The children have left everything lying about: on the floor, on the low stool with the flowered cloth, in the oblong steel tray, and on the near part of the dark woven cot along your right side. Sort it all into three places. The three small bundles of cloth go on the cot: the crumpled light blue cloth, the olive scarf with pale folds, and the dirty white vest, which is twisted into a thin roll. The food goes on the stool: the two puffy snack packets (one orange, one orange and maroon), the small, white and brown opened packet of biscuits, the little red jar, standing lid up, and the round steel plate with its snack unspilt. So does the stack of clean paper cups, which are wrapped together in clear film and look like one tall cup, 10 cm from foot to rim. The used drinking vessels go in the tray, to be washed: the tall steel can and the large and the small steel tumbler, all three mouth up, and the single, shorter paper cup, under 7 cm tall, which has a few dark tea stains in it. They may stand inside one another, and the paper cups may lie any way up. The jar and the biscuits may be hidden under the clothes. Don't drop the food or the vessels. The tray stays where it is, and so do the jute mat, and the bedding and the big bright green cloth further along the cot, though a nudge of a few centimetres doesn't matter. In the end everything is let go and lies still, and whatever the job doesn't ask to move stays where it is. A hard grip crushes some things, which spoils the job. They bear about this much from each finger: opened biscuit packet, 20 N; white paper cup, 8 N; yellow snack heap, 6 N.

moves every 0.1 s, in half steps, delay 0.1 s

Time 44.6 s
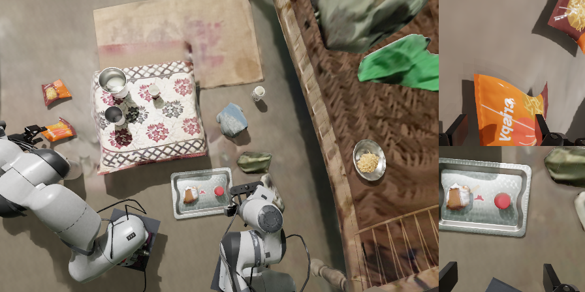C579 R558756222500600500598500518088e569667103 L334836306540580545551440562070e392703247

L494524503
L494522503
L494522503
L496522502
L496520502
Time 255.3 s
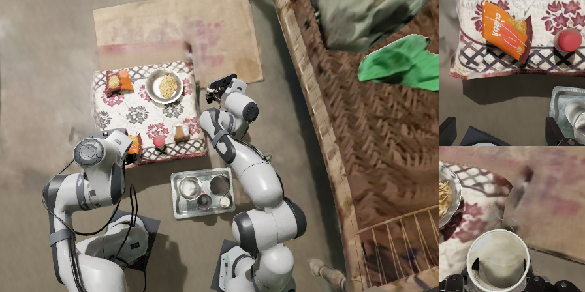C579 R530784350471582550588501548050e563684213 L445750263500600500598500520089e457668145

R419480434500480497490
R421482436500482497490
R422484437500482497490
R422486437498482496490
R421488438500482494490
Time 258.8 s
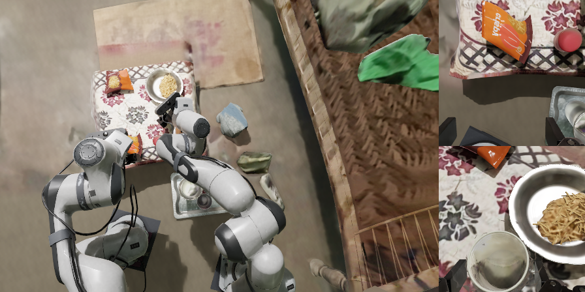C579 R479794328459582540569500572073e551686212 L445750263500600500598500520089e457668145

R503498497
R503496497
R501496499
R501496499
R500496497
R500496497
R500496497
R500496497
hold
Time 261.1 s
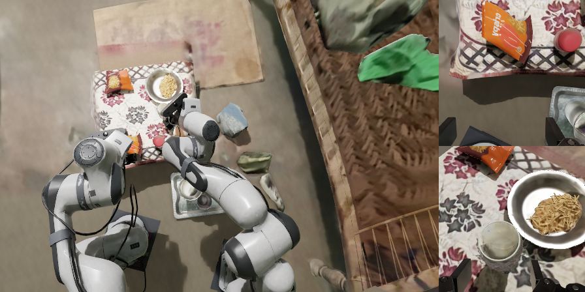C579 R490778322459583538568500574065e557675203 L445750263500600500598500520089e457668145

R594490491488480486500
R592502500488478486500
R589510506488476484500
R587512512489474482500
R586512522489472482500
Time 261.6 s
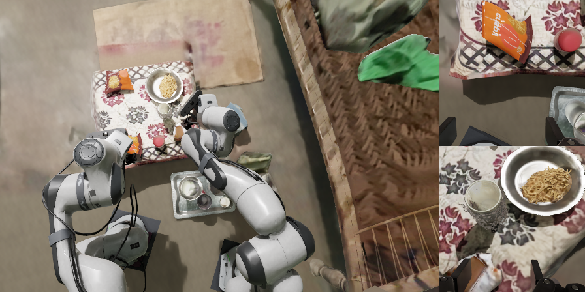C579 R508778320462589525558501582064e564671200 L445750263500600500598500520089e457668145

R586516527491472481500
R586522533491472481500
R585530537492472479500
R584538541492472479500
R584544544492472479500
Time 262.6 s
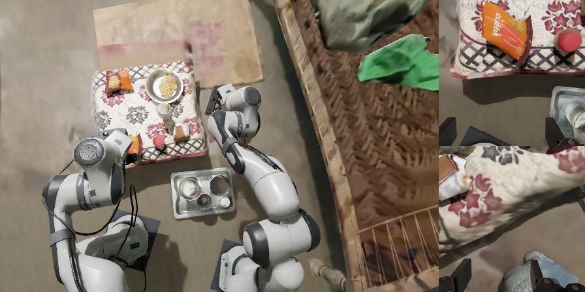C579 R541787322481598505528501596064e571678209 L445750263500600500598500520089e457668145

R585554543496472478500
R585556543498474479500
R587558541498476479500
R585558540498476479500
R582560537499478480500
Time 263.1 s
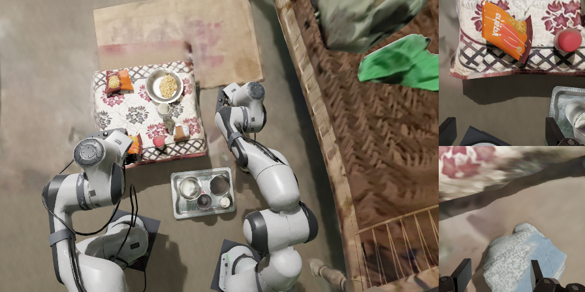C579 R556796325492600500513501599064e572684214 L445750263500600500598500520089e457668145

R575558536499480483500
R561548531499484486500
R550546532501488490500
R540542531502492491500
R534540531503496494500
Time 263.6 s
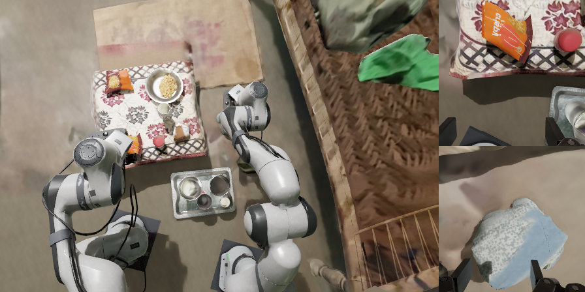C579 R566803326498600498505502600064e574688217 L445750263500600500598500520089e457668145

R530536533503496494500
R527534533504496496500
R524530533505496494500
R520530532505498494500
R517532532505498494500
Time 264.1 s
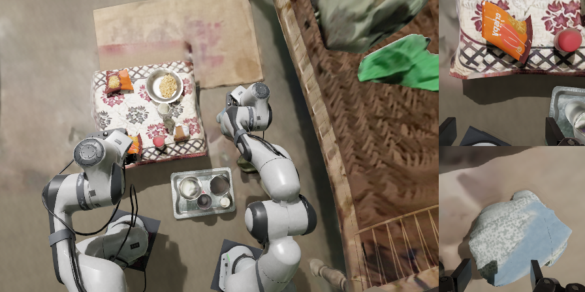C579 R569807326498600498505502600064e575691218 L445750263500600500598500520089e457668145

R516534530504498496500
R516532530504498496500
R514526532504498496500
R513520531505498494500
R513516531505498494500
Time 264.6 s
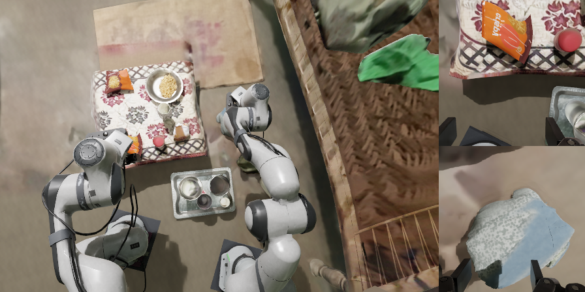C579 R570809326498600497505503600064e576692219 L445750263500600500598500520089e457668145

R511516529505498494500
R511516529504498496500
R510516525
R507512520
R502506513
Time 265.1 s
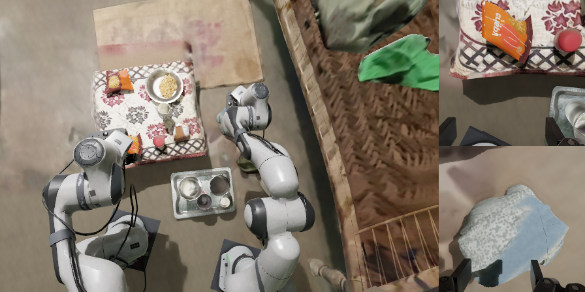C579 R571811329500600499504501600064e576694220 L445750263500600500598500520089e457668145

R499500507
R497496500
R497496497
R500496494
R501498493
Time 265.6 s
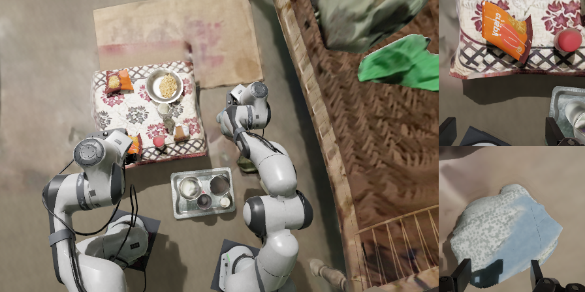C579 R571811331500600500504500600064e575696221 L445750263500600500598500520089e457668145

R501498493
R501498493
R500498494
R500498494
R500498494
R500498494
R500498494
R500498494
R500498494
R500498494
R500498494
R500498494
R500498494
R498502496
R499508499
R497508500
R497514503
R496518504
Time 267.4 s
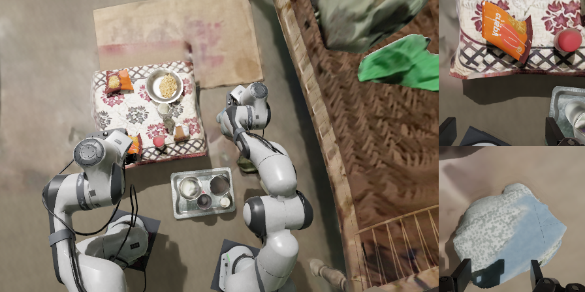C579 R571812329500600499504501600064e575695221 L445750263500600500598500520089e457668145

R496520507
R495524509
R495528512
R495528514
R494532516
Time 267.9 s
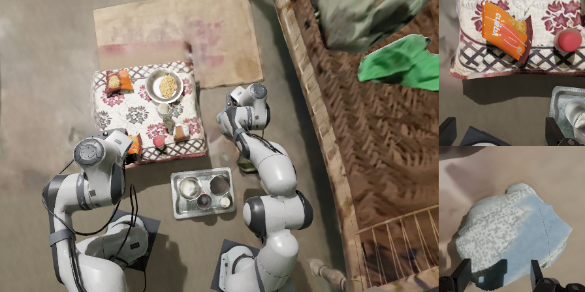C579 R571814328500600497504503600064e575696221 L445750263500600500598500520089e457668145

R494534519
R494532522
R493532523506500500500
R494534524506500500500
R494532524506500500500
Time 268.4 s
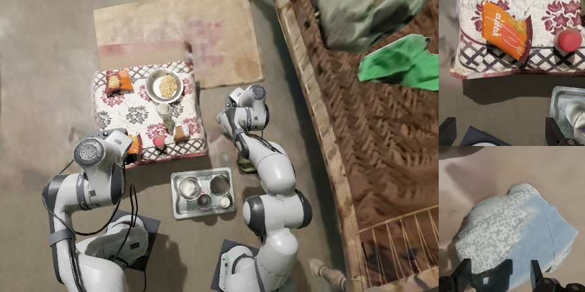C579 R570817327500600497503503600064e575697222 L445750263500600500598500520089e457668145

R496534526506500500500
R496534526507500498500
R497532527507500498500
R497532527507500498500
R497534527507500498500
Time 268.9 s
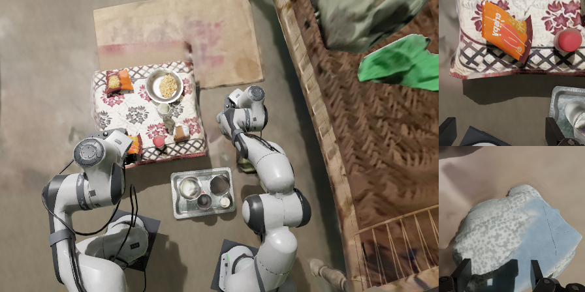C579 R570820327500600497503503600064e575698223 L445750263500600500598500520089e457668145

R498532526507500498500
R500534527
R500534527
R500532527
R500534527
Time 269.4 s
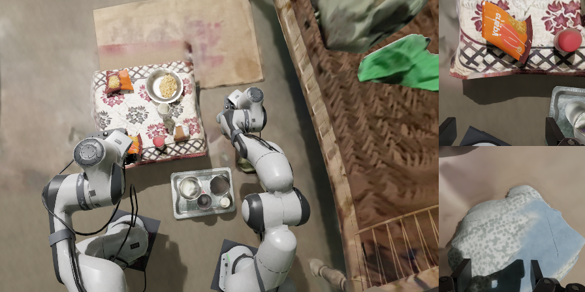C579 R570823327500600497503503600064e575700223 L445750263500600500598500520089e457668145

R500534527
R501534528
R501534528
R501534528
R500532530
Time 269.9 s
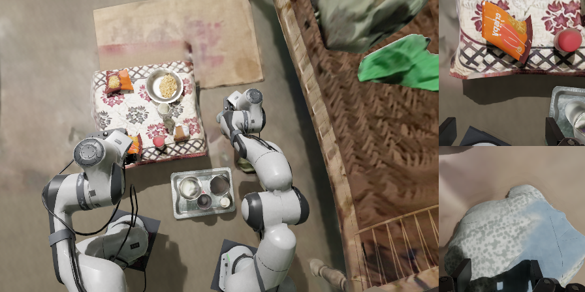C579 R570826327500600497503503600064e575701224 L445750263500600500598500520089e457668145

R500534530
R500536530
R501534531
R500536530
R500542530
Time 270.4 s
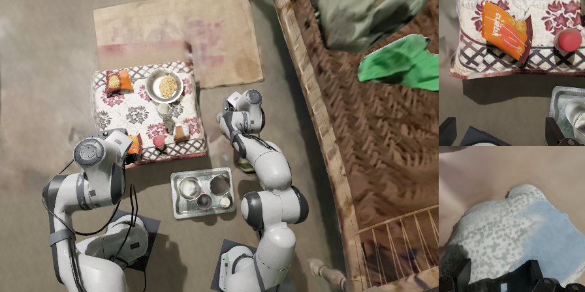C579 R570828327500600497503503600064e575702225 L445750263500600500598500520089e457668145

R500544530
R500548530
R500500500500500500500
hold
hold
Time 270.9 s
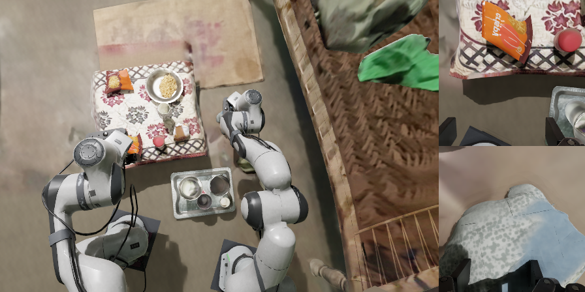C579 R570828327500600497503503600064e575703225 L445750263500600500598500520089e457668145

hold
R500508500
R500512500
R500512500500500500460
R500510500500500500460
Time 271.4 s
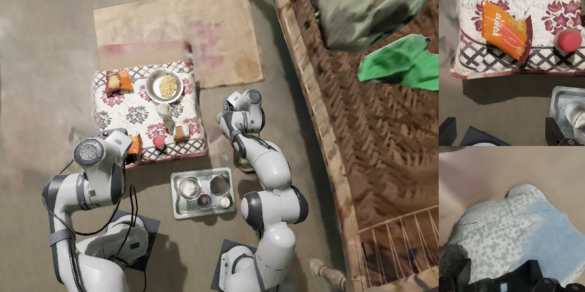C579 R570827327500600498503502600056e575702224 L445750263500600500598500520089e457668145

R500512500500500500460
R500514497500500500460
R500518497500500500460
R501520496500500500462
R500520497500500500462
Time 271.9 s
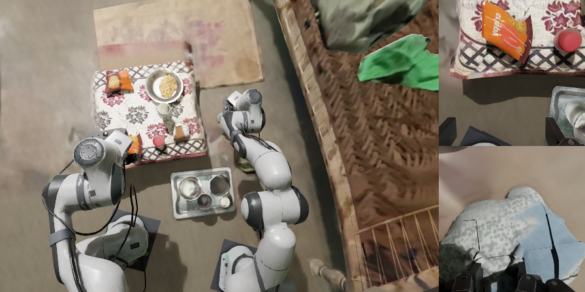C579 R570827328500600498503502600038e575702224 L445750263500600500598500520089e457668145

R500518497500500500462
R500518497
R500518497
R500518497
R500518497
R500512497
R500504497
R500482497
R500460497
R500426497
R500396500
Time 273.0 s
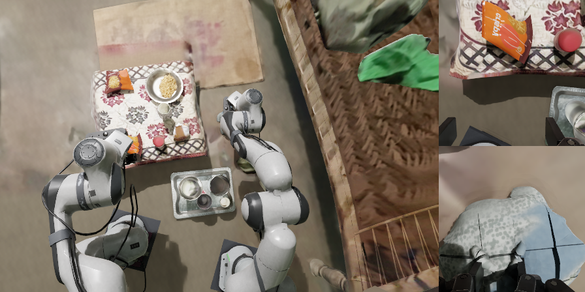C579 R570822327500600497503503600032e575698223 L445750263500600500598500520089e457668145

R499374501500500500463
R496366499499500501473
R496378496500500503482
R494394497500500503492
R500500500500500500500
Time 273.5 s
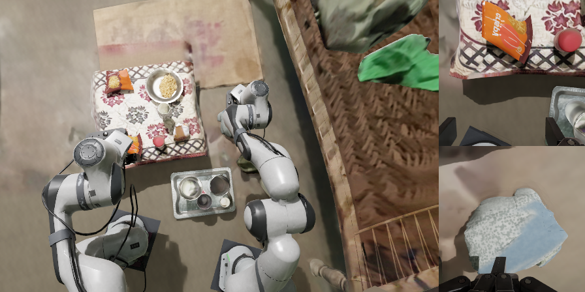C579 R571801328501600497503503600000e575691219 L445750263500600500598500520089e457668145

R500500500
R499516501
R499506510
R499498516
R499498516
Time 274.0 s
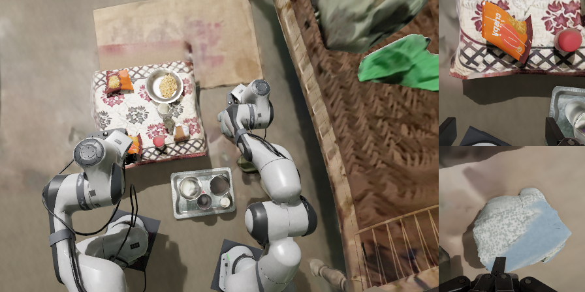C579 R571802326501600495503505600000e575689217 L445750263500600500598500520089e457668145

R499498516
R501502517504498501540
R501508520504496501540
R501512520504494501540
R500518521504492501540
R500520521504490501540
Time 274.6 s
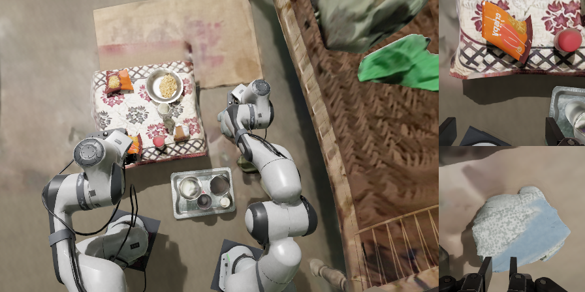C579 R571803326502600496502504600037e575690218 L445750263500600500598500520089e457668145

R500524521506488503532
R500524521506488503523
R500522521506488503512
R500522521503488503500
R500524521503488503500
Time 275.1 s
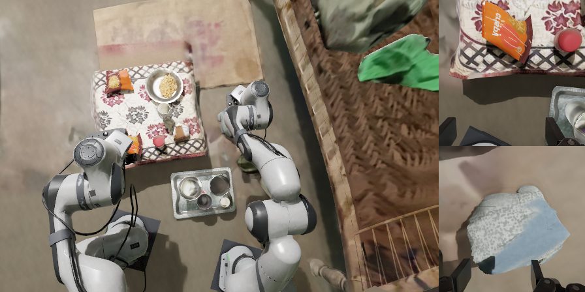C579 R572806327502600497498503600064e576691219 L445750263500600500598500520089e457668145

R500522521503488503500
R500522524506488503500
R500522527506488503500
R498520526506488503500
R500522524504488504500
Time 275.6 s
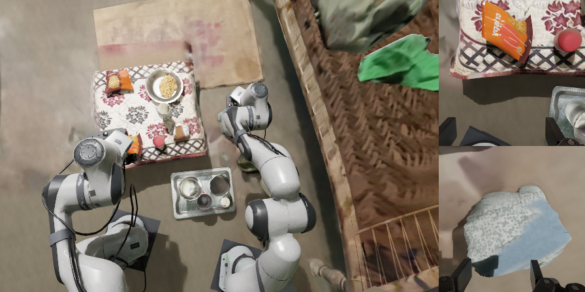C579 R572809327502600497493503600064e576693219 L445750263500600500598500520089e457668145

R500522524504488504500
R501520525503488503500
R501522525504488501500
R500522527506488503500
R498522528506488503500
